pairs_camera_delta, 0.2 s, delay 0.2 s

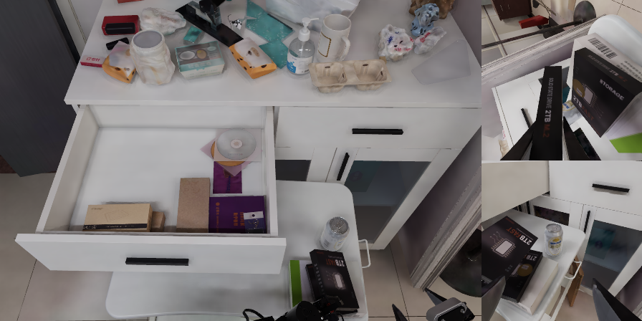R 383 313 843, -37 -57 73, 92 -31 22, 88. L 219 336 896, 73 -10 67, -52 55 65, 22. Camera 1076, 0 -59 -81

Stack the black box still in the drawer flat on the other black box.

R: position x=+0 y=+0 z=+0 rotation rx=+0.1 ry=+0.0 rz=-0.1 | L: position x=+6 y=+2 z=-2 rotation rx=+0.1 ry=+1.4 rz=-0.8 grip=-22
